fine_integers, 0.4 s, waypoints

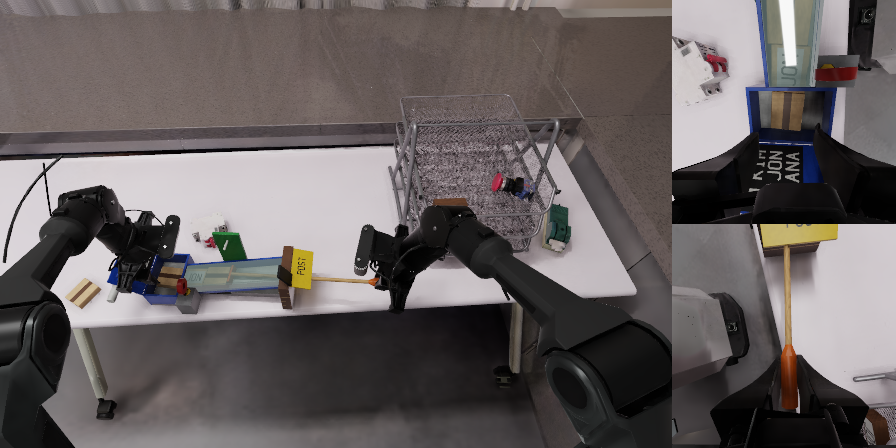R 338 -109 112, 10 33 -94, 98 -19 4, 16. L 406 334 79, 11 -6 -99, -99 9 -11, 57. Camera 7 -2 773, 57 -4 -82, -4 -100 1
33820,-10888,11150,-22421,-18696,-4331,1561,40571,33435,7944,-20798,22898,-1764,5670

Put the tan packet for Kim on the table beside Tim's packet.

33807,-10871,11453,-22341,-18924,-4446,0,40395,32473,7970,-21134,23083,-2177,5796
